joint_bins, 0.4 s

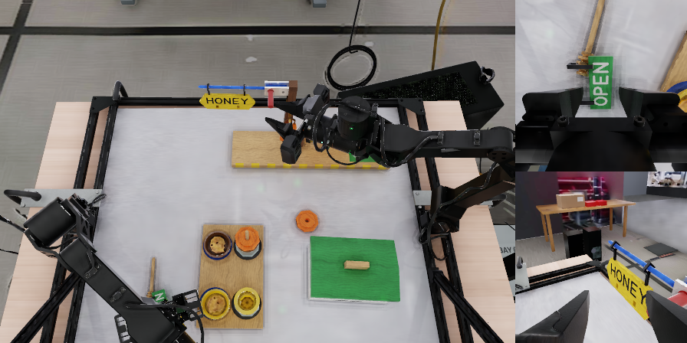R joints -15 79 53 15 14 2, 157 -35 291, 47 86 -17, 88 -48 0, 39. L joints -44 120 84 -70 -3 27, -218 222 29, 22 14 -97, 32 -94 -7, 49. Camera -314 8 1000, 43 -1 -90, 0 -100 1

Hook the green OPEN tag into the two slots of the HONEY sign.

128 128 128 128 128 128 126 128 128 128 128 128 127 70
